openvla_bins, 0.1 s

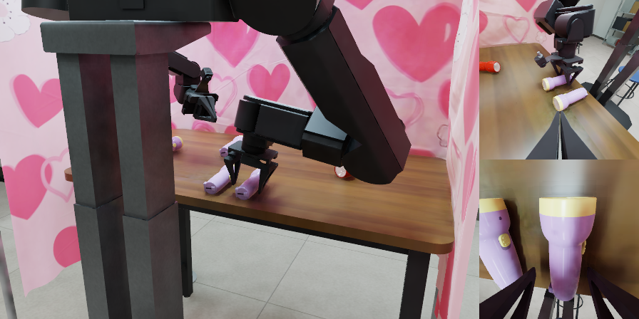R 19 59 971, -14 92 37, 90 28 -34, 66. L -71 -112 1118, 50 56 -66, -82 7 -56, 1. Camera 377, 0 -95 -30

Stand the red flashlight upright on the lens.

132 116 129 145 132 128 170 128 128 128 128 128 128 42
